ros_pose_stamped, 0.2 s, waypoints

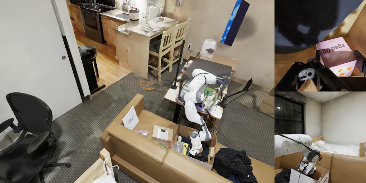R 643 272 79, 22 49 -84, -30 85 42, 61. Camera 1578 46 1680, -65 -36 -66, -48 87 0
pose: {position: {x: 0.6427, y: 0.2718, z: 0.0787}, orientation: {x: -0.121, y: 0.952, z: 0.241, w: 0.145}}
gripper: {position: 0.0614}

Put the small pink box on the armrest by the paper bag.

pose: {position: {x: 0.6323, y: 0.2193, z: 0.1458}, orientation: {x: -0.049, y: 0.960, z: 0.223, w: 0.159}}
gripper: {position: 0.0211}
